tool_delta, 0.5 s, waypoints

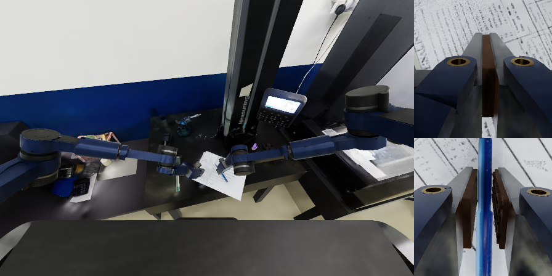R 84 757 403, -13 97 23, 89 1 47, 9. L -27 757 410, 42 80 42, 70 1 -71, 0. Base. Camera 777, 0 75 66, 100 0 0

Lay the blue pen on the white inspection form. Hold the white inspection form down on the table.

R500500500500500500516 L498500500500499498500
